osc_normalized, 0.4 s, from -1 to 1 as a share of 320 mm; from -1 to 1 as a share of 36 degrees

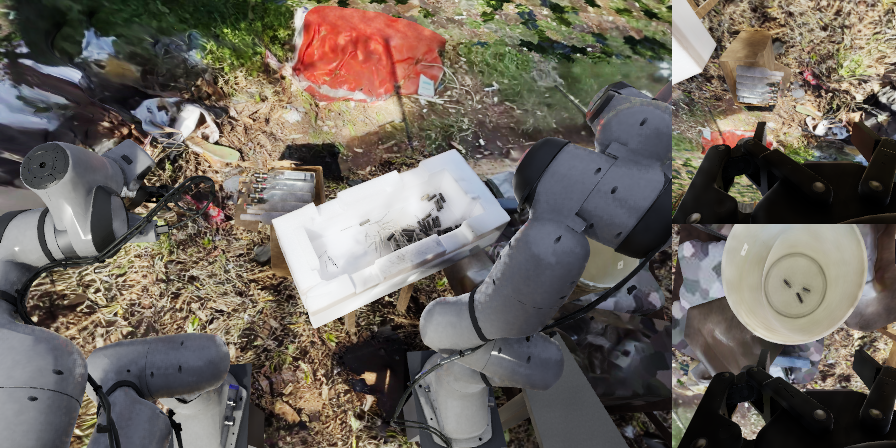R 415 -761 197, 2 -1 -100, -8 100 -1, 88. L 350 353 350, 45 -2 -89, 4 100 0, 89. Camera -197 -28 1084, 53 -1 -85, -7 -100 -2

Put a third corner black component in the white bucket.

done
